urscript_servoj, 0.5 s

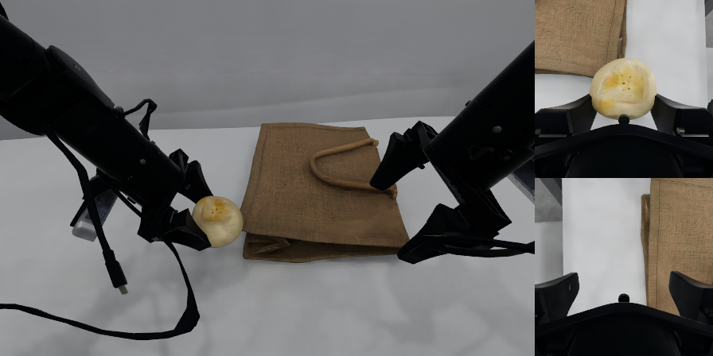R joints 13 91 -39 44 39 77, 228 -126 163, 3 48 -88, 100 -6 1, 99. L joints -18 107 -46 -49 34 -69, 272 112 113, 2 -46 -89, -100 -4 -1, 64. Camera 19 8 393, 77 3 -63, -1 -100 -5
servoj([0.2339, 1.5944, -0.6790, 0.7745, 0.6785, 1.3389]) # right
rq_move(3) # right
servoj([-0.3213, 1.8704, -0.8088, -0.8622, 0.5944, -1.1957]) # left
rq_move(92) # left

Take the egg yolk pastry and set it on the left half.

servoj([0.0335, 1.4814, -0.6328, 0.6732, 0.8463, 1.2486]) # right
rq_move(1) # right
servoj([-0.0808, 1.9628, -0.7894, -0.8785, 0.6360, -0.9019]) # left
rq_move(109) # left
